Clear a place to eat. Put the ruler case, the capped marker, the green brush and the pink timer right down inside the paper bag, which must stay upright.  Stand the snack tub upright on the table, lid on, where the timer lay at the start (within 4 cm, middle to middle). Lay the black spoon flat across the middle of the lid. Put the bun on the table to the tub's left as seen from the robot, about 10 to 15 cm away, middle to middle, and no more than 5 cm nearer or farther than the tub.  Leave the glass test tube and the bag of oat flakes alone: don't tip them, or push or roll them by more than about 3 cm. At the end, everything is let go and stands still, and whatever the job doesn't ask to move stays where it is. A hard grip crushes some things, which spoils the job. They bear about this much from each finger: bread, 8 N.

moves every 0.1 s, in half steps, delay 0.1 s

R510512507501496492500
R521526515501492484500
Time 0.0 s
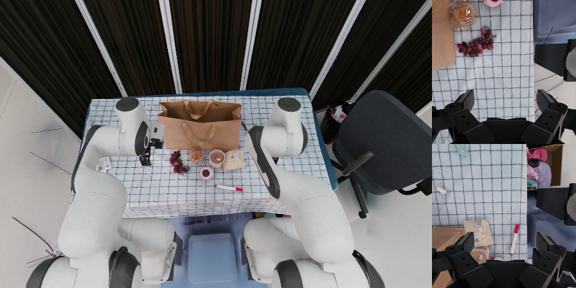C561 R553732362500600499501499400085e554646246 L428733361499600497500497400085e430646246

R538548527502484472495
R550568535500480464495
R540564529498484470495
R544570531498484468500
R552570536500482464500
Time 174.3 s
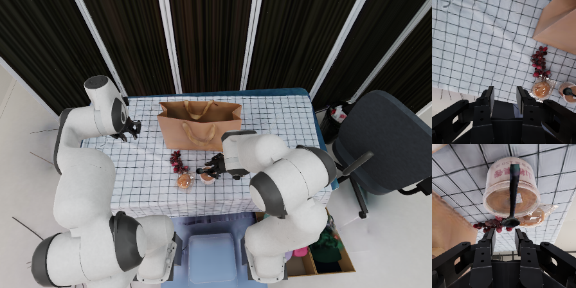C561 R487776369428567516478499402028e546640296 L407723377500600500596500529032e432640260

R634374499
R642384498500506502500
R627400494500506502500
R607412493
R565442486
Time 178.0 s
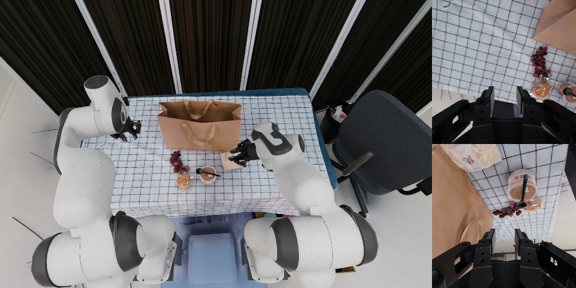C561 R515752372428567518476500403028e553639266 L407723377500600500596500529032e432640260

hold
hold
hold
hold
hold
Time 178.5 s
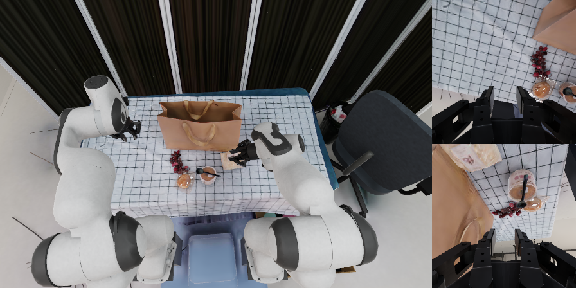C561 R515752372428567518476500403028e553639266 L407723377500600500596500529032e432640260

hold
hold
hold
hold
hold
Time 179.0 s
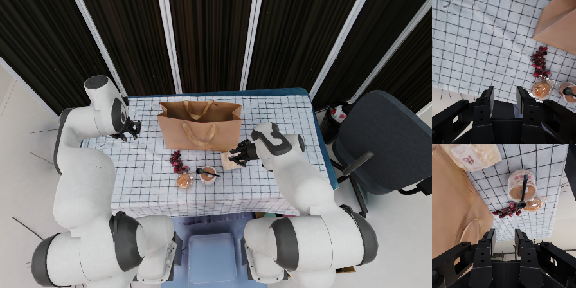C561 R515752372428567518476500403028e553639266 L407723377500600500596500529032e432640260

done
